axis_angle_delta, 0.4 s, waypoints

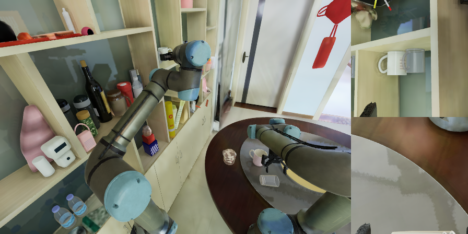R 302 -425 164, -47 -3 -88, 6 100 -7, 88. L 431 159 828, 87 46 -17, -47 89 0, 87. Camera -338 -2 977, 82 19 -55, 17 -98 -9

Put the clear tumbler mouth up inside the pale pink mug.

right position: 0.5 -3.0 -5.0; rotation: 0.14 0.05 -0.99 53.4; gripper: 8.7
left position: 0.0 0.0 0.0; rotation: -0.46 -0.68 -0.57 0.2
